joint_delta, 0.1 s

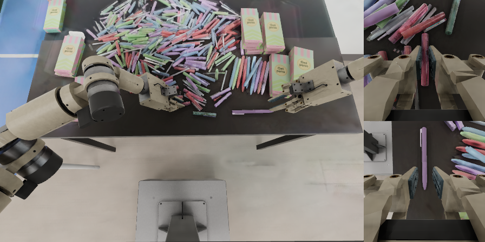R joints 27 51 139 84 -58 35 -67, 510 -297 73, 0 37 -93, 100 0 0, 23. L joints 3 101 -23 -69 -55 71 11, 536 8 20, 10 -52 -85, -98 -18 0, 10. Base. Head 0 74. Camera 305 1 592, 28 0 -96, 0 -100 0

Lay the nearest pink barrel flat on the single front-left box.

R500500500500500500500501 L494500496494496509496490 B500500500 E500499
